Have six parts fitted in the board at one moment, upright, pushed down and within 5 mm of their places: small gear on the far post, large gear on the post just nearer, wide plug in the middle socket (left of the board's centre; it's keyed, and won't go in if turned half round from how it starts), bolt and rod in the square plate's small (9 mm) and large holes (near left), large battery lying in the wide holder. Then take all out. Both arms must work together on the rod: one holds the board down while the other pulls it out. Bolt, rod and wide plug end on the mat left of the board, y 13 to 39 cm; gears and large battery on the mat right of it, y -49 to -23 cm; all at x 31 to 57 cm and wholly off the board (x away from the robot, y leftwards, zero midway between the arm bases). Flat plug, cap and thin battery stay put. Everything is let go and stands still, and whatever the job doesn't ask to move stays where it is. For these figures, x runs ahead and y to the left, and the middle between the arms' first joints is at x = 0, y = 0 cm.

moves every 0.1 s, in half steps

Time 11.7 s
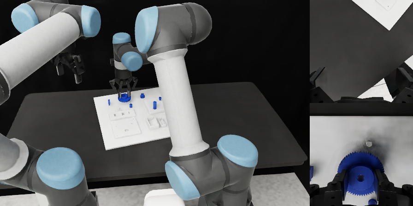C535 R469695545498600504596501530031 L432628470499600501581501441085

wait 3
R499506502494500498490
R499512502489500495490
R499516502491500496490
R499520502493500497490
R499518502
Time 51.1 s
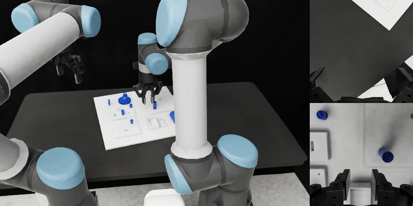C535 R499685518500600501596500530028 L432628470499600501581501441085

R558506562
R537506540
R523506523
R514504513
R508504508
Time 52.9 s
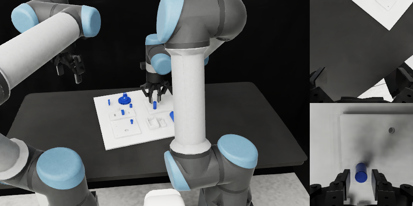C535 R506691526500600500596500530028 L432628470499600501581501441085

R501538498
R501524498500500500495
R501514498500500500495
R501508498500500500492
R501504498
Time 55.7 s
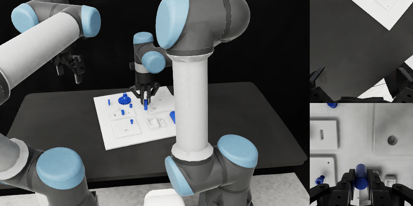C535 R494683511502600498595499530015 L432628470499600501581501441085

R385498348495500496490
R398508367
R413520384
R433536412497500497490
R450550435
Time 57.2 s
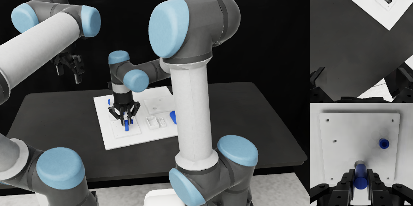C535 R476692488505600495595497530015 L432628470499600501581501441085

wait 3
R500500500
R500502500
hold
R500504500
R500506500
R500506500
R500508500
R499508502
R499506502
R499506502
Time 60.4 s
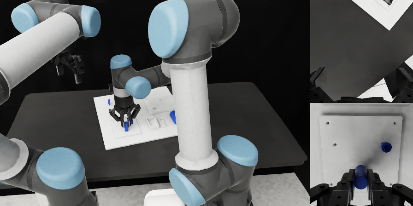C535 R476695488501600500595499530015 L432628470499600501581501441085

hold
hold
hold
hold
R501500498500500500515
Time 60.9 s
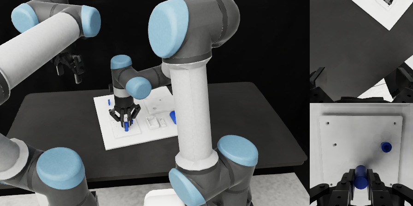C535 R476695488501600501595499530015 L432628470499600501581501441085

R501500498500500500515
R501500498500500500515
R501500498500500500515
R501500498500500500512
hold
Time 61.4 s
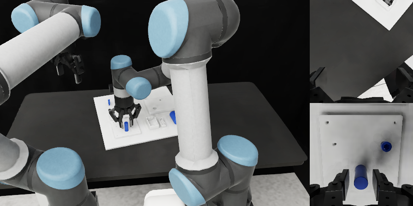C535 R476695488501600501595499530030 L432628470499600501581501441085

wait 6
R499488502
R499478502
R499456502
R499438502
R503428503
R507426505
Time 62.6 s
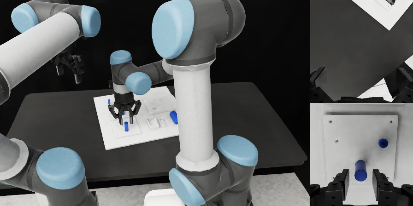C535 R476689487501600501595499530030 L432628470499600501581501441085

R533436514500500500513
R559448525500500500513
R600464541500498500513
R634476553499498502513
R665486562499498502505
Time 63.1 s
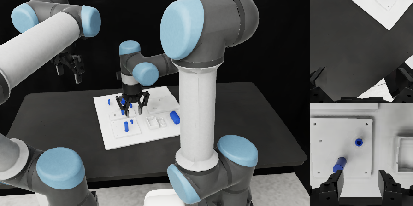C535 R484682491501600501595499530043 L432628470499600501581501441085

R687492568
R694496571
R696498570499498502500
R679508564
R661518556
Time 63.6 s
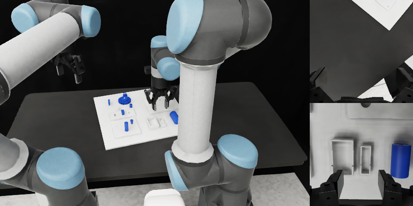C535 R514682502500600500595500531043 L432628470499600501581501441085

R625536543
R595552532
R561554520
R536550511
R519536506
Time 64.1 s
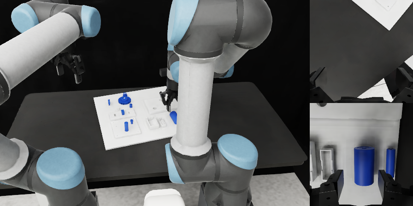C535 R528688507500600500595500531043 L432628470499600501581501441085

R510524502
R506516502
R504510502
R502506501
R502504501
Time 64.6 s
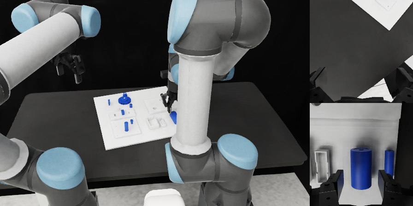C535 R529690507500600500595500531043 L432628470499600501581501441085

hold
hold
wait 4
R500514500
R501528498
R501540498
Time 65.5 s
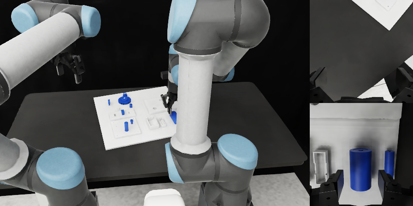C535 R529692507500600500595500531043 L432628470499600501581501441085

R501548498
R499542497
R499532497
R499520497500500500495
R500512500500500500495
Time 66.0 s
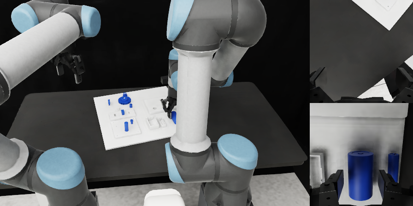C535 R529697507500600500595500531043 L432628470499600501581501441085

R500506500500500500493
hold
R500500500500500500494
hold
R500498500500500500495
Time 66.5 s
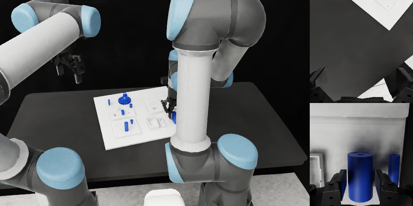C535 R529698507500600500595500531035 L432628470499600501581501441085

R500498500500500500495
R500498500500500500466
R500498500500500500467
R500498500500500500468
R500498500500500500469
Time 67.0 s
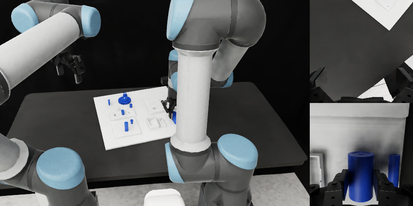C535 R529698507500600500595500531030 L432628470499600501581501441085

R500498500500500500470
R500498500500500500470
R500486500
R500476500
R494456498
R489438500
R456436490496500498490
R425440481494500498490
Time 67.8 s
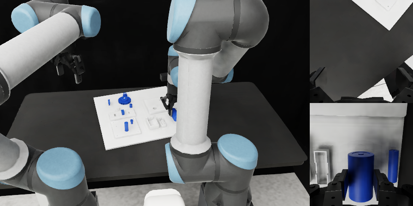C535 R527692506500600499595500531030 L432628470499600501581501441085

R393458471491502496490
R370474463491502496490
R372494464491502496490
R382510466491502496490
R411522475493502497490
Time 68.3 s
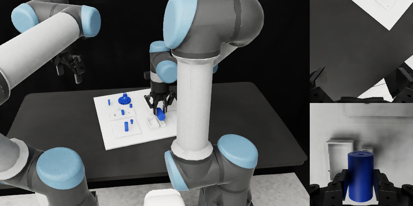C535 R512688502502600494595500531030 L432628470499600501581501441085

R437528484
R463522490
R480516496
R489510500
R495504502
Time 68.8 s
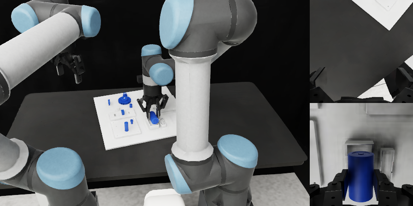C535 R504692499503600492595500530030 L432628470499600501581501441085

R497502503
R497500503
R497500503
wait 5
R501502498
R501504498
R500506500
R500508500
R499510502
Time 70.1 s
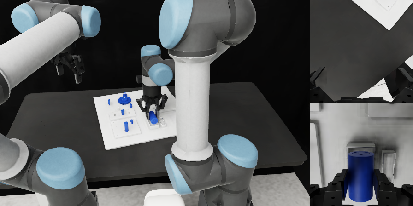C535 R504692500503600492595500530030 L432628470499600501581501441085

R499510502
R499512502
R498512504
R498512504
R499512502
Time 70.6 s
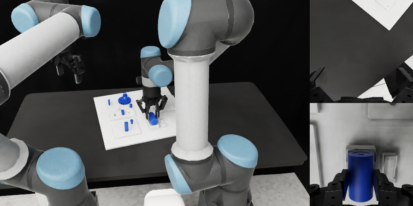C535 R504694500503600492595500530030 L432628470499600501581501441085

R499510502
R500506500
R500504500
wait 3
R501504498
R501508498
R501510498
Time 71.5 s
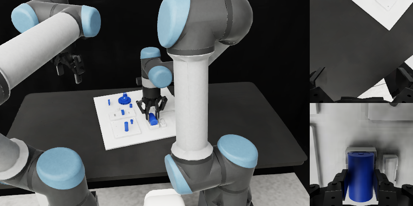C535 R503695501503600492595500530030 L432628470499600501581501441085

R500514500
R500512500
R500512500
R500508500
R500506500
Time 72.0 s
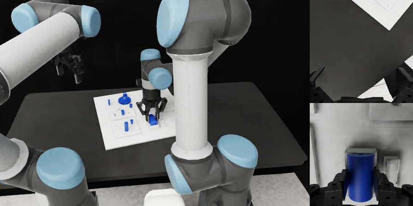C535 R503697501503600492595500530030 L432628470499600501581501441085

R500504500
hold
hold
hold
R500502500500498500514
R500502500500498500513
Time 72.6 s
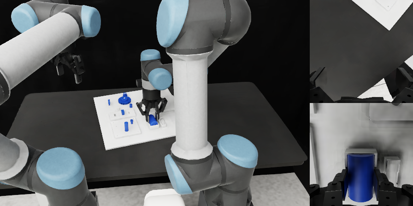C535 R503697501503600492595500530030 L432628470499600501581501441085

R500502500500498500513
R500500500500498500513
R500500500500500500512
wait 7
R500492500
R500482500
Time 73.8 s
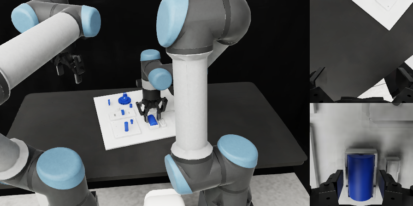C535 R503697500503600492595500530043 L432628470499600501581501441085

R500462500
R499442502
R504432506
R507430509
R529440530506500502529
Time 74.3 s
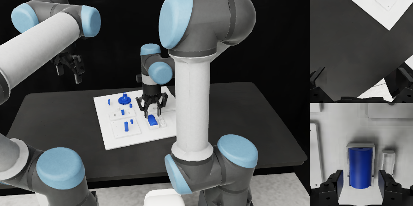C535 R504690500503600492595500530043 L432628470499600501581501441085

R547452547507500503529
R574466571510500502529 L506506502500496500500
R595478589512500503529 L511512505500494500500
R599500593512500503518 L528532512500484500500
R596518590512500503500 L542550518500476500500
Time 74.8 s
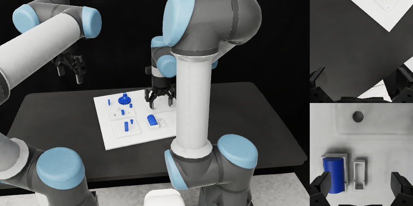C535 R513686509501600495595500530072 L433629470500600501582501443085

R579542574510500502500 L565576526500462500500
R561562555508500501500 L582598533500450500500
R541574537 L598616540500440500500
R525580522 L609630545500434500500
R514570513 L617638546500430500500
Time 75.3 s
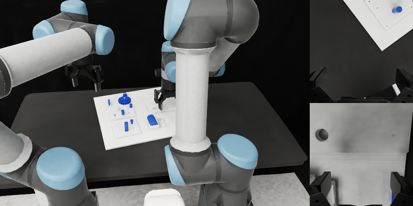C535 R523695518501600500595500530072 L446643476500600501594501467085

R508558506 L619642547498428499500
R506546502 L622644546498428499500
R504538502 L622644546498428499500
R502530501 L614636543500432500500
R502526501 L607628540500436500500
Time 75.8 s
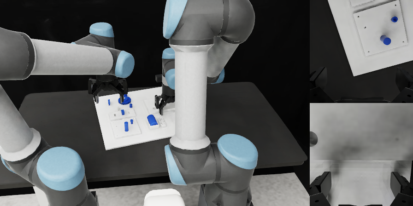C535 R523702518501600500595500530072 L464664483500600500600500504085

R502520501 L591610533500444500500
R502516501 L577594529500452500500
R502512501 L559572521500464500500
R502510501 L543554516500474500500
R502512501 L526536509500484500500
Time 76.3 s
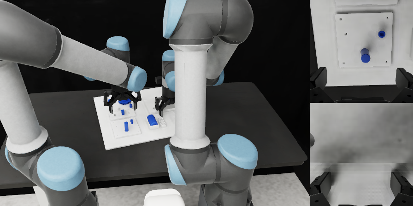C535 R523704518501600500595500530072 L475677488500600500596500527085

R502514501 L515522505500492500500
R502512501 L508512501
R503510499 L504508500
R503508499 L503504499
R503506499 L501504498
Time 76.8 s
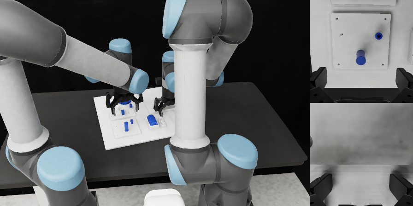C535 R523705518501600500595499530072 L476679488500600500596500529085

R501504498
R501504498
hold
hold
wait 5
L499504502500498500460
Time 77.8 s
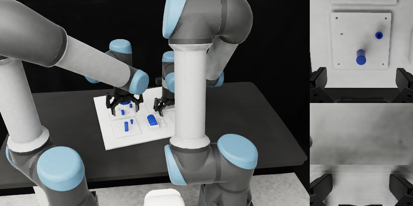C535 R523705518501600500595499530072 L476679488500600500596500529085

L499510502500498500460
L499518502500500500460
L499526502
L497534501500500500461
L497540501500500500477
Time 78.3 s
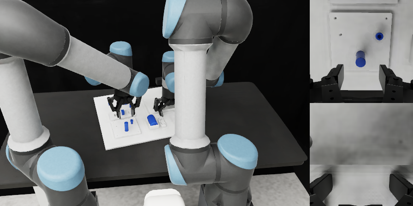C535 R523705518501600500595499530072 L476682488500600500596500529045

L497550501500500500485
L497558501500500500485
L497562501
L497564501
L497552501500498500495
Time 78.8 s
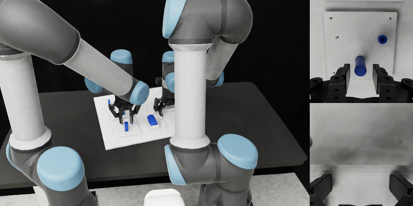C535 R523705518501600500595499530072 L476690488500600500596500529030

L498540499500498500495
L498526499500498500493
L498514499
L498508499500500500495
L497504501500500500495
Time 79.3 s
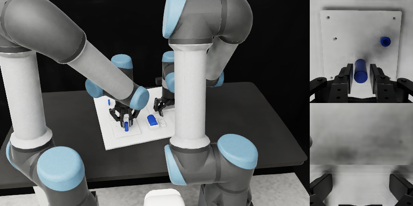C535 R523705518501600500595499530072 L476694488500600500596500530023

L497502501500500500495
L497500501500500500495
L500498500500500500495
L500498500500500500495
L500498500500500500482
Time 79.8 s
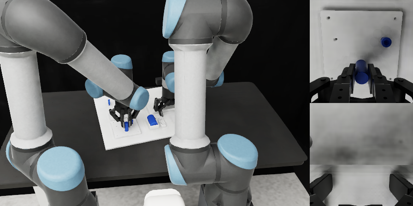C535 R523705518501600500595499530072 L476694488500600500595500530017

L500496500500500500482
L500496500500500500484
L500496500500500500485
L500498500500500500485
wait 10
L502490501
L503482503
L503468503
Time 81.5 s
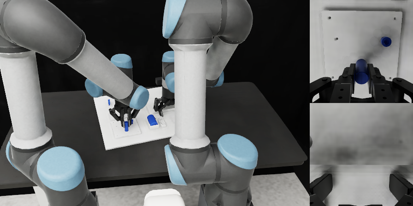C535 R523705518501600500595499530072 L476693488500600500595500530015

L503456503
L496450500
L488446497
L460454491
L434462487
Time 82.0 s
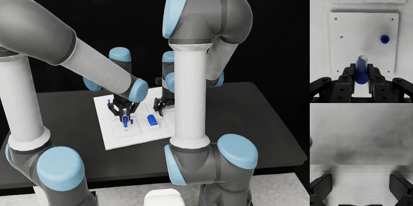C535 R523705518501600500595499530072 L474686488500600500595500530015

L393474480
L361484475
R501494498 L331492468
R501486498 L311496464
R501464498 L305500462
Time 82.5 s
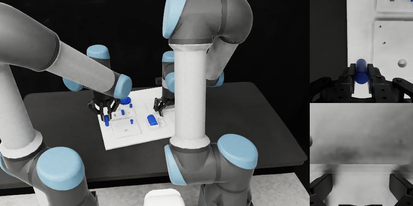C535 R523705518501600500595499530072 L456683485500600501595500530015

R502444501 L306502460
R493424495 L326516464
R485410489 L347528466
R460416465502500501471 L383546473
R437428444502500501471 L415562481
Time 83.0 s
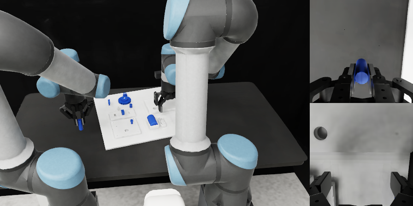C535 R521695516501600499595500530072 L429686480500600501595500530015

R416448427502500501471 L447560486
R404466415 L469556491
R408482416500500500482 L483540493
R416490422 L492526494
R435496439 L495516496
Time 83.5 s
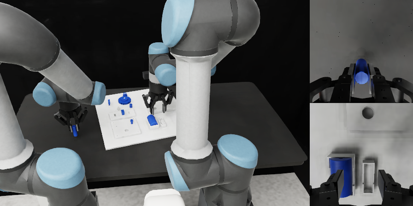C535 R509690505501600499595500530043 L423692479500600501595500530015

R450498454 L497510497
R469498471 L499508497
R481498483 L499506497
R491498492 L499506497
R494498498 L499504497
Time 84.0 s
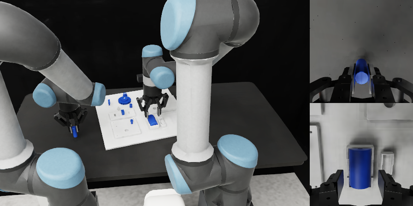C535 R504691500501600499595500530043 L423693479500600501595500530015

R498496499
R499496502
hold
hold
hold
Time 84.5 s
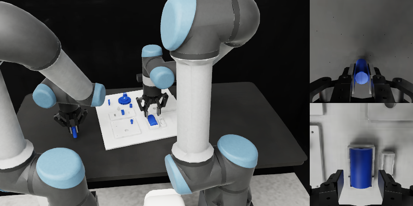C535 R503690500500600500595500530043 L423694479500600500595500530015

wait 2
R500514500 L501502503
R499530502 L501506503
R500542500 L501510503
R500552500 L501512503
R501546498 L500512500
R501536498 L500510500
